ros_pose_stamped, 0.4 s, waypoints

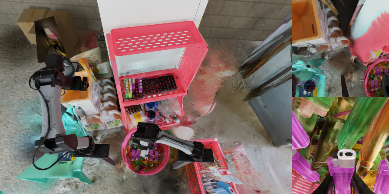R 120 -29 -320, 24 -7 -97, 22 98 -2, 21. L 272 347 303, 47 -2 -88, -2 -100 1, 98. Camera -161 -19 981, 48 2 -88, 4 -100 0
right_pose: {position: {x: 0.1199, y: -0.0290, z: -0.3203}, orientation: {x: 0.108, y: 0.986, z: -0.022, w: 0.125}}
right_gripper: {position: 0.0208}
left_pose: {position: {x: 0.2717, y: 0.3468, z: 0.3032}, orientation: {x: 0.970, y: -0.007, z: 0.243, w: 0.009}}
left_gripper: {position: 0.0981}

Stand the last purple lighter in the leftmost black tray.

right_pose: {position: {x: 0.1410, y: -0.0074, z: -0.1833}, orientation: {x: 0.302, y: 0.936, z: 0.102, w: 0.146}}
right_gripper: {position: 0.0147}
left_pose: {position: {x: 0.2719, y: 0.3467, z: 0.3035}, orientation: {x: 0.970, y: -0.008, z: 0.243, w: 0.009}}
left_gripper: {position: 0.0982}
